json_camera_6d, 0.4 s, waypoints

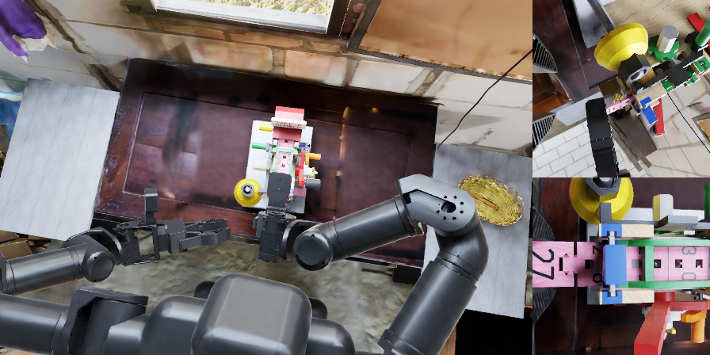R 26 100 1206, 4 -8 100, 99 12 -3, 37. L -102 128 1207, 97 -11 24, 26 32 -91, 37. Camera 1376, 0 -19 -98
{"right": {"position": [0.026, 0.100, 1.206], "rotation": [0.115, -0.990, -0.079, 0.993, 0.118, -0.030], "gripper": 0.037}, "left": {"position": [-0.102, 0.128, 1.207], "rotation": [-0.023, -0.941, -0.338, 0.261, 0.321, -0.911], "gripper": 0.037}}

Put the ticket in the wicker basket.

{"right": {"position": [0.026, 0.105, 1.205], "rotation": [0.113, -0.991, -0.076, 0.993, 0.116, -0.030], "gripper": 0.031}, "left": {"position": [-0.102, 0.128, 1.207], "rotation": [-0.022, -0.941, -0.339, 0.261, 0.321, -0.910], "gripper": 0.037}}
